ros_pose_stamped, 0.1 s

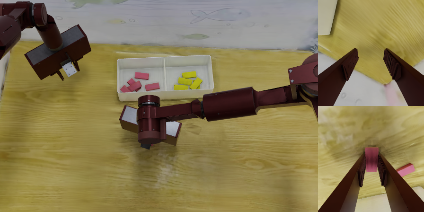R 382 19 24, 0 0 -100, 29 96 0, 19. L 552 272 112, 0 1 -100, -59 80 0, 45. Camera 67 -14 1143, 35 1 -94, 3 -100 0
right_pose: {position: {x: 0.3816, y: 0.0190, z: 0.0243}, orientation: {x: -0.145, y: -0.990, z: 0.002, w: 0.000}}
right_gripper: {position: 0.0189}
left_pose: {position: {x: 0.5523, y: 0.2720, z: 0.1117}, orientation: {x: -0.313, y: 0.950, z: 0.003, w: 0.002}}
left_gripper: {position: 0.0454}

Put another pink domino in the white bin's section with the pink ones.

right_pose: {position: {x: 0.4065, y: 0.0212, z: 0.0498}, orientation: {x: -0.145, y: -0.989, z: 0.003, w: -0.001}}
right_gripper: {position: 0.0123}
left_pose: {position: {x: 0.5523, y: 0.2721, z: 0.1117}, orientation: {x: -0.313, y: 0.950, z: 0.003, w: 0.002}}
left_gripper: {position: 0.0449}
